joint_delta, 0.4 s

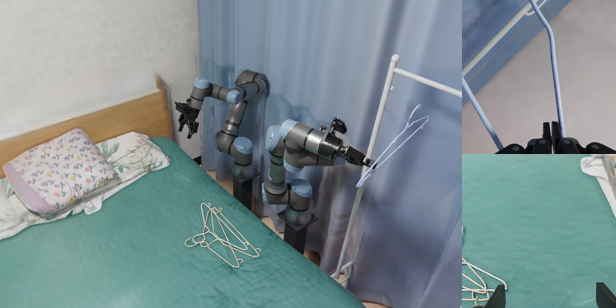R joints -71 -54 -113 -78 82 16, 376 -300 413, 44 1 -90, 1 -100 -1, 88. L joints -37 -102 -54 -28 144 -51, 308 786 844, -28 96 -4, 64 22 74, 5. Camera 1254 1326 1598, -48 -65 -58, -81 59 0

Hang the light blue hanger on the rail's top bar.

L600424621604479531495
